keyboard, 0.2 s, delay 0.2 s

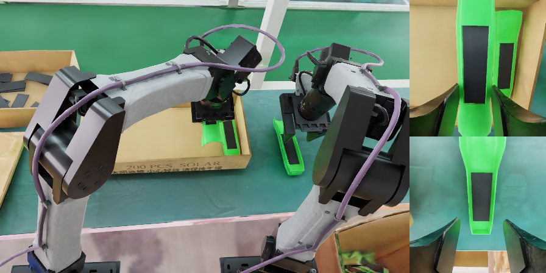R 292 633 451, -2 96 29, 100 -1 10, 57. L 69 595 466, 2 84 54, 99 -8 9, 40. Camera 718, 8 82 57, 100 -9 0

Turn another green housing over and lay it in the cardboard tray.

L> d2 f21 k2 j2 x12
